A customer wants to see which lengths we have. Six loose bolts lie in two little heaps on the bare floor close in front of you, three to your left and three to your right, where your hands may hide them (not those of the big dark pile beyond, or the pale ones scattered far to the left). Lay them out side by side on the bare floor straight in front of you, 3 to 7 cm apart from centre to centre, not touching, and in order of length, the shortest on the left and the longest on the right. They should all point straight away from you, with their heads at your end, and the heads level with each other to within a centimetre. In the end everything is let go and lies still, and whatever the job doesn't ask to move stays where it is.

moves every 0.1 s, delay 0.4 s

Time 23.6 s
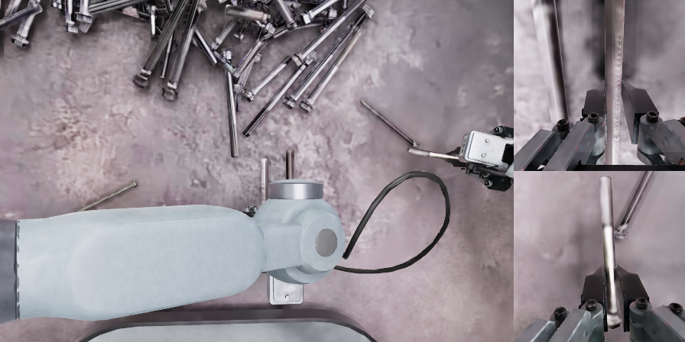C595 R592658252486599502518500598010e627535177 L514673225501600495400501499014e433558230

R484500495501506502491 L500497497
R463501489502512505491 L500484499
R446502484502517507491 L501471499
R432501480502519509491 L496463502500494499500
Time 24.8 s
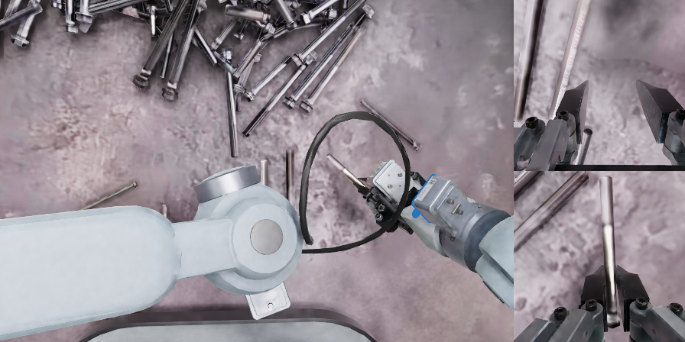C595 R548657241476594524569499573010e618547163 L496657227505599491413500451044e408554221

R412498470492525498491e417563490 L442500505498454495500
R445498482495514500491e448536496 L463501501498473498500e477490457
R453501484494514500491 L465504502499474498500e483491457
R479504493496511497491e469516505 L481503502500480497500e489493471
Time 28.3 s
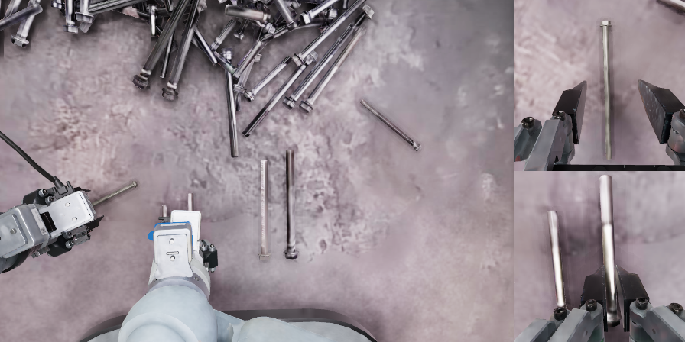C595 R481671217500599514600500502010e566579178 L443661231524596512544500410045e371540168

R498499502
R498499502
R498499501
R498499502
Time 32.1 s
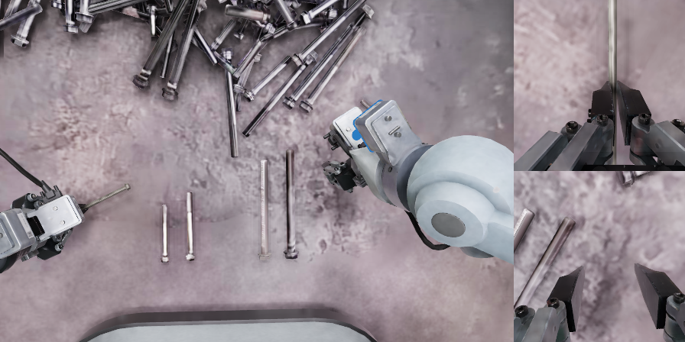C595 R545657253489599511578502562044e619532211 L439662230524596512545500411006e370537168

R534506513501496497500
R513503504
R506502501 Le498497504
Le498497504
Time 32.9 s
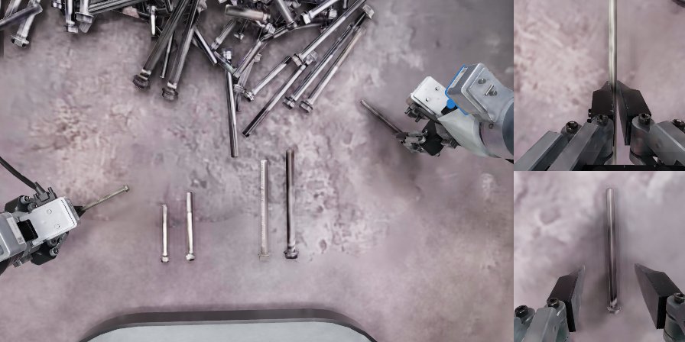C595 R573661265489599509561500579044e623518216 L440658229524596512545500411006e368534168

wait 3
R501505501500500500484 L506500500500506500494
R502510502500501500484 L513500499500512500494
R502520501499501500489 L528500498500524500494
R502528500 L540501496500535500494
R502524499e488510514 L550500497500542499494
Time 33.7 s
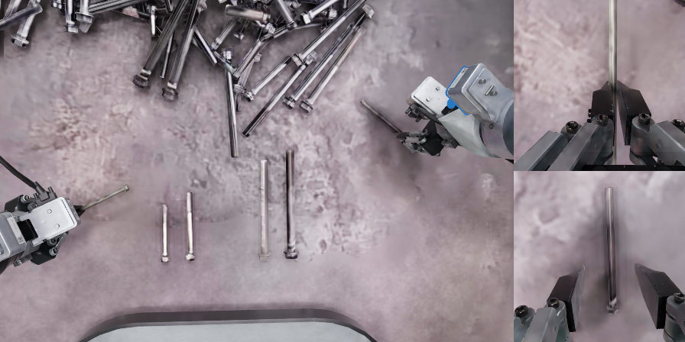C595 R574662266489599509562500579042e623519216 L440657229524596512543500410006e368534170

R503518498e490505512 L552500496500545499494
R504509501 L553500497501546500494
R502504502 L552500497501546500494
R501502500 L553500497500546500494
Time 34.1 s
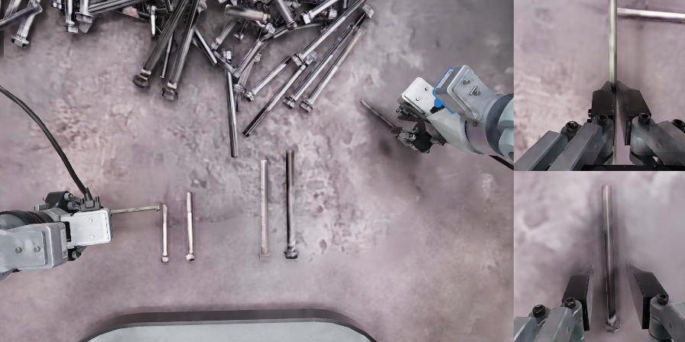C595 R573671265488599508563501578029e619523219 L455658227527596498495500400006e373541182

L551501498501546501494e555524550
R500501500500500500471 L550502499501546501494e561519548
R500501500500500500471e497497507 L550503497500546500494
R499501499500500500482e497496507 L540512500501538501494
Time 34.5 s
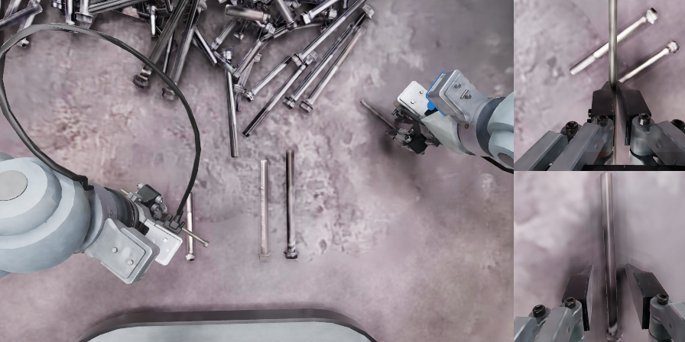C595 R574674266489599508562500578029e617524222 L475657225523596483439501421006e385550200

R500500500500499500492 L531521501501529501494
R500493500500500500492 L514531500500517502494e538502517
R500486500500500500492 L504537502501507502494e526502509
R499470501 L495530503501502502494
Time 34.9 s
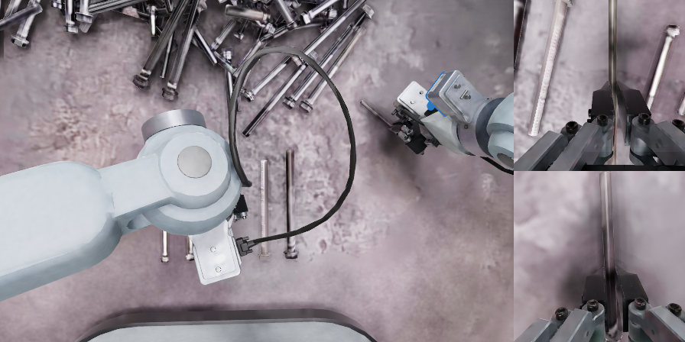C595 R574674266489599508563500578009e617523223 L499658224507596473402502483006e410558221

R498458502 L496520501
R497464503e511473497 L498511500
R495475503e505479502 L499506498
R498488500 L500503499
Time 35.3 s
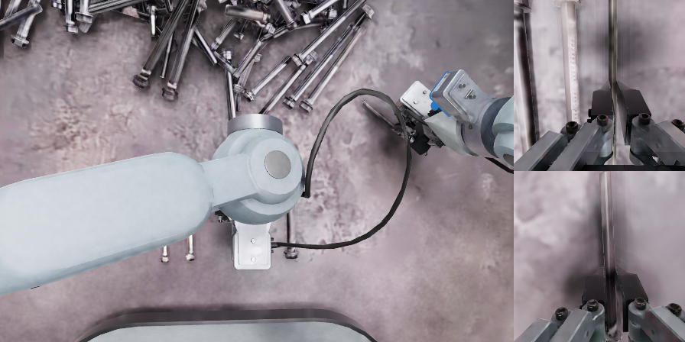C595 R575669265490599508563501578009e619519222 L503670225501596473400501499006e424559227

R500495500 L500502499
hold
hold
hold
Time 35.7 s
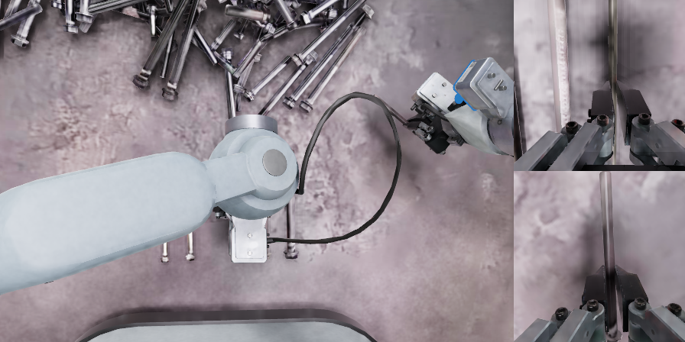C595 R574659266489599508563500578009e622512221 L503673225501596473400501499006e425560226

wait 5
L501500501
L501500502
hold
Re496494509 L500499501500500500514
Re495492510 L500499501500500500514
R493500497500501499492 L500497501500500500512
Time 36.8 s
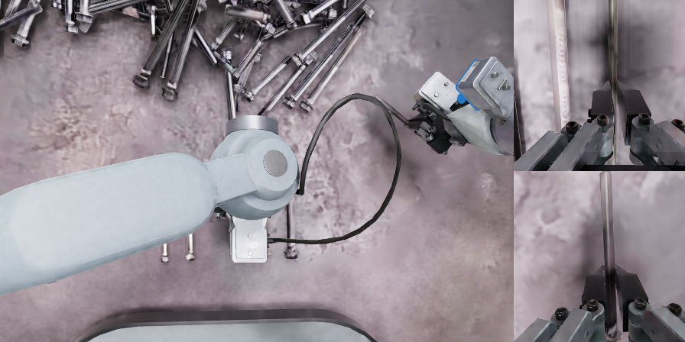C595 R574658266489599508562500578009e622511222 L503673225501596473400501499006e425560226

R485500493500504500492 L500495501
R463501482500509501492 L500482502
R449501475500513501492 L499470503
R434501465499515502492e487520511 L494453505
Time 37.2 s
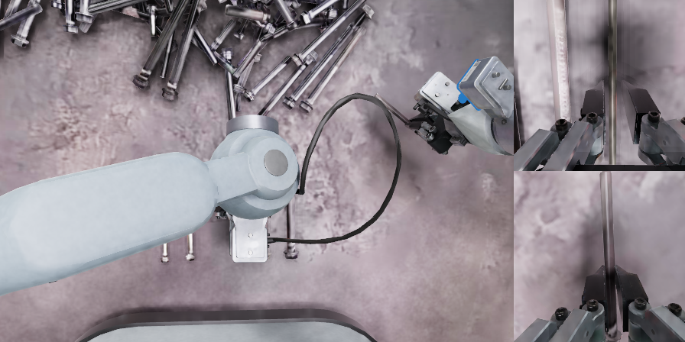C595 R574658266490599509563500577009e621510223 L503673225501596473400501499017e425560226

R432500465499516501492e481524515 L486443504e470471519
R430500463499516501492 L467447508501499499530e456463517
R430500463499517502492 L450455510501501500530
R430500463499517502492 L435474508501500501521
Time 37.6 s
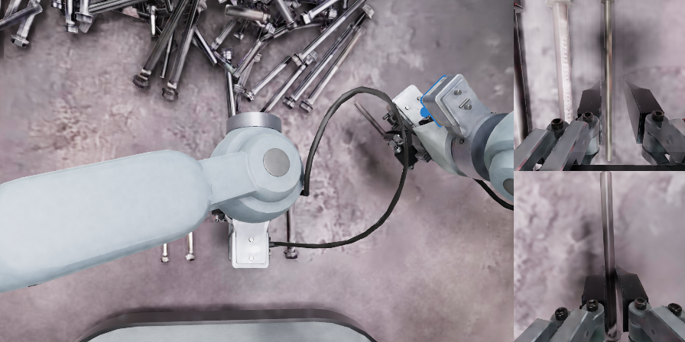C595 R561658259492599511576498565009e619515224 L502665225500596472400500499019e421557228

R432500464499517502492 L435486508501500499506
R432500464499517502492 L431494508e448464483
R433501464499517501492 L431496509e454464481
R435501465499517501492 L433498509
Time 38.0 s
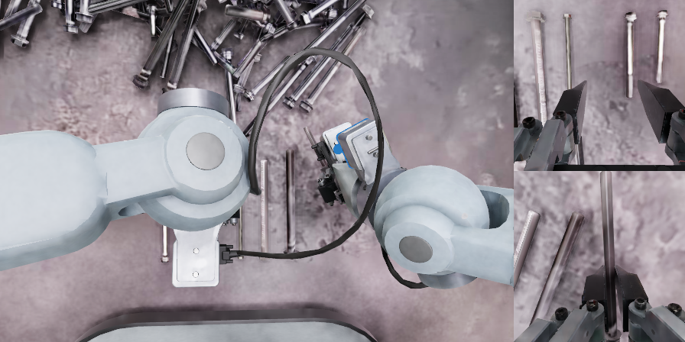C595 R535658245496599513590498543009e609528228 L486646227500596472400500498046e403544230

R439502467499516501492e451545489 L436499507
R455511476500512501492e460535488 L452498505
R468520482500509501492 L467498505
R488530492500505499492 L486499504
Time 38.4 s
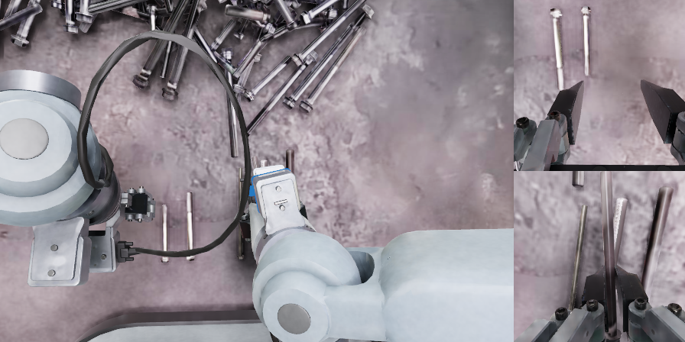C595 R509657231499599514598499518009e593545230 L457644229501596473400501499049e383531222

R496536496 L494500503
R502530500
R502520499
R499510499 Le501494506
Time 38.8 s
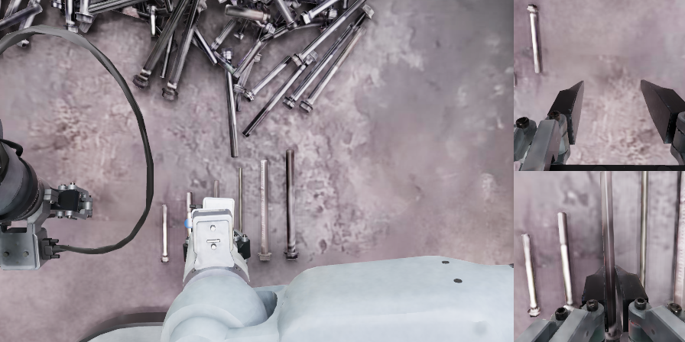C595 R493662222499599514600500502009e578558226 L440644230501596473400501499049e374524214

R500506499 Le501493507
R499503499
R499501499
R498501499
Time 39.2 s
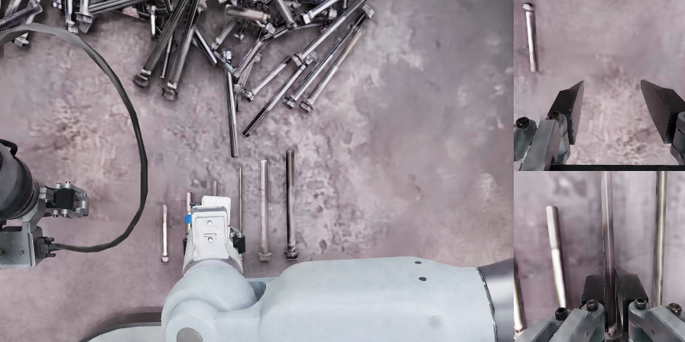C595 R493673222500599514600499501009e574562223 L439644230501596473400501499049e373523214

R498501499
R498501499
R499501499
R498500499
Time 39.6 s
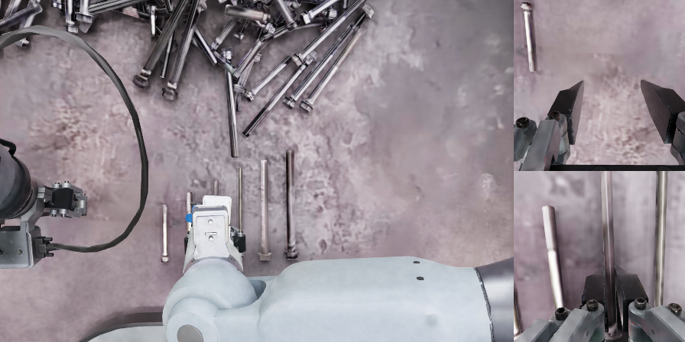C595 R493673222500599514600499501009e574562223 L439644230501596473400501499049e373522215

R499500499
hold
R499500499500500500514
R499500499500500500514
R500498499500500500511
R500496499
R500483500
R500471501
R506454503
R514443504
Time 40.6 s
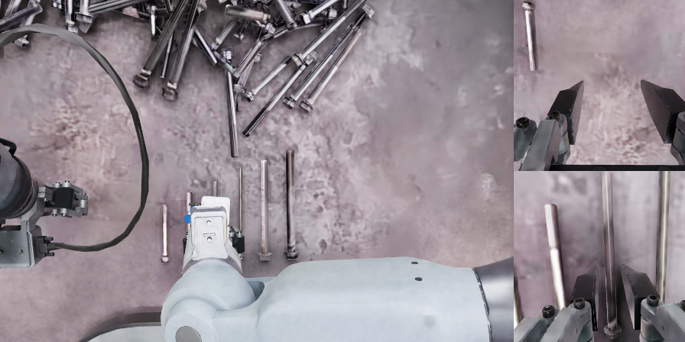C595 R492673221500599514600500501021e574561223 L439644230501596473400501498049e373522215

R533447508500500502529
R546455510500500502529
R561473512500500500520
R563485513500500501506
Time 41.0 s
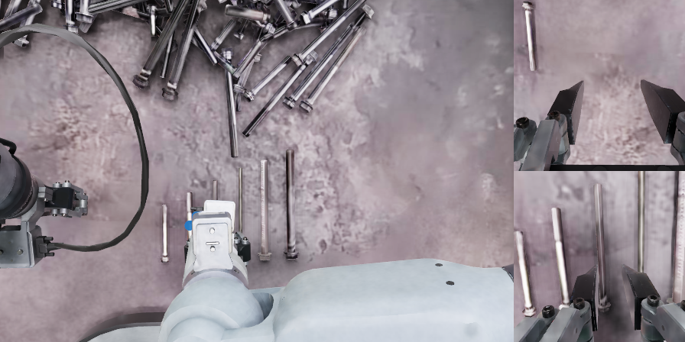C595 R495659222501599514600498501021e580557225 L439644230501596473400501498049e373522215

R566495512
R563497511
R547498508
R533499506
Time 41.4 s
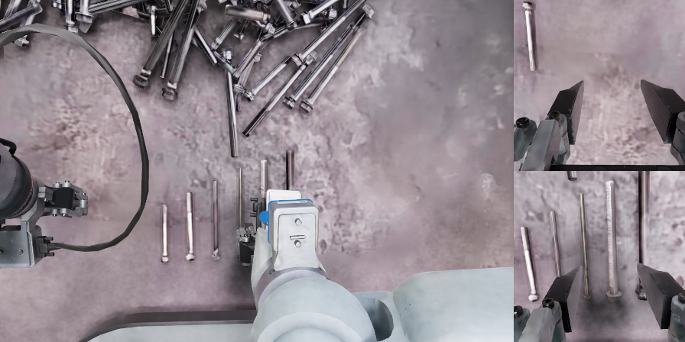C595 R519645228500599514600500502050e603541223 L439644230501596473400501498049e373522215

R513499502
R505499501
hold
hold
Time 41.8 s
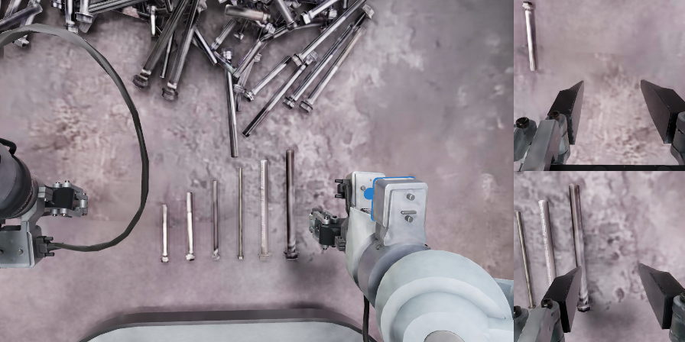C595 R539644231500599513600500501050e619529216 L439644230501596473400501498049e373522215

hold
hold
hold
hold
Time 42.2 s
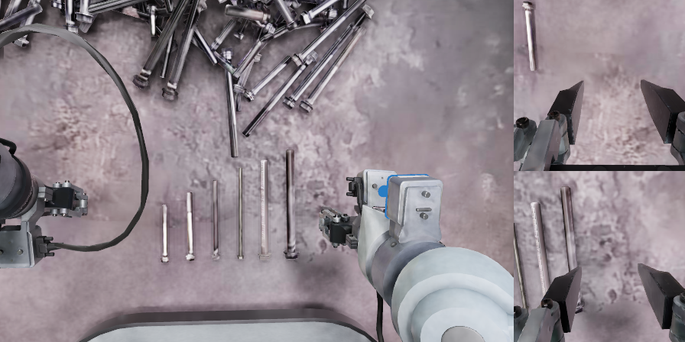C595 R540644232500599513600500501050e620527215 L439644230501596473400501498049e373522215

hold
hold
hold
hold
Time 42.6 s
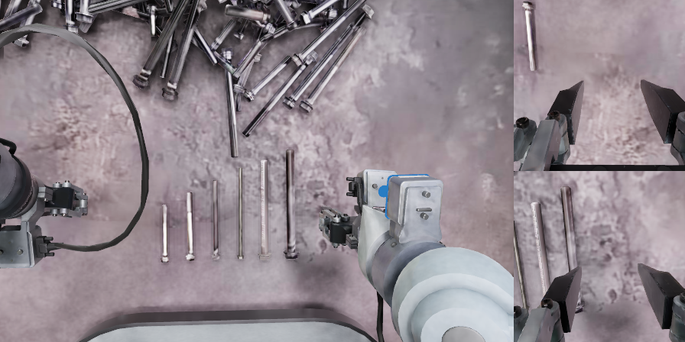C595 R540644232500599513600500501050e620527215 L439644230501596473400501498049e373522215

hold
hold
hold
hold
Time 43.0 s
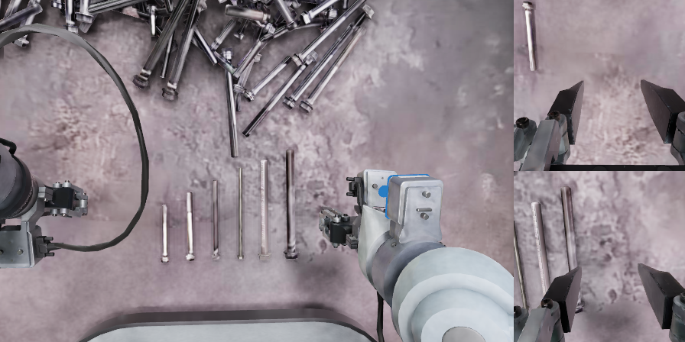C595 R540644232500599513600500501050e620527215 L439644230501596473400501498049e373522215

done
